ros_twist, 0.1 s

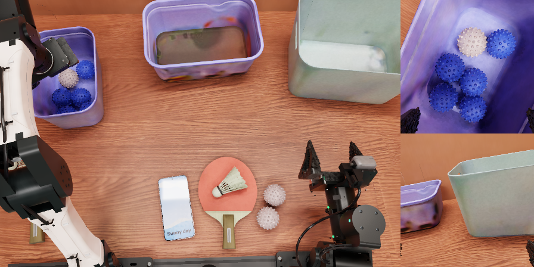R 242 -258 183, 100 0 -3, -1 -99 -16, 93. L 455 369 179, 30 10 -95, 52 -85 7, 81. Camera 20 34 893, 35 -1 -94, -3 -100 0

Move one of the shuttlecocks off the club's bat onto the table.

right_twist: {linear: {x: 0.000, y: 0.000, z: 0.000}, angular: {x: 0.00, y: 0.00, z: 0.00}}
right_gripper: {position: 0.093}
left_twist: {linear: {x: -0.133, y: 0.026, z: 0.002}, angular: {x: 0.00, y: 0.08, z: 0.02}}
left_gripper: {position: 0.075}
